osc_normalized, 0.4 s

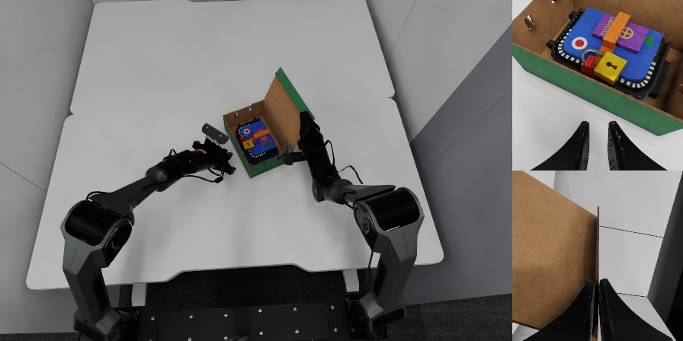R 498 -191 205, 99 15 3, -6 16 99, 2. L 450 34 98, 51 -45 -73, -66 -75 -1, 13. Camera -21 -36 939, 44 -2 -90, -5 -100 -1

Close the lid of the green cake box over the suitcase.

[-0.002, 0.003, -0.003, -0.011, 0.004, -0.001, 0.56, 0.000, 0.000, 0.000, 0.000, 0.000, 0.000, 0.76]
